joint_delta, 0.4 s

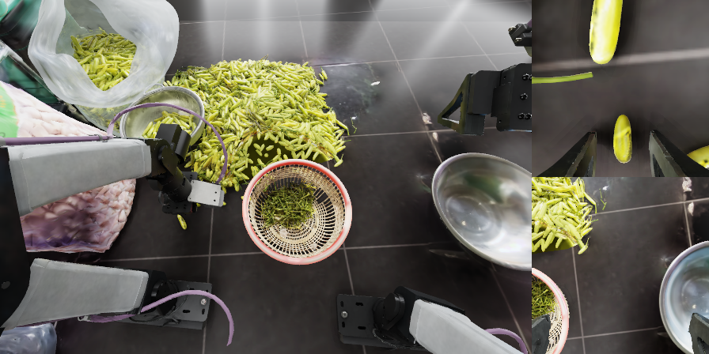R joints -14 74 90 -79 -7 -12, 272 -276 317, 48 1 -88, 0 -100 -1, 90. L joints -1 91 39 -39 0 86, 221 227 16, -1 0 -100, -100 -5 1, 33. Camera 48 -2 562, 43 6 -90, 7 -100 -4

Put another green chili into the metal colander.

L500502502500498500474
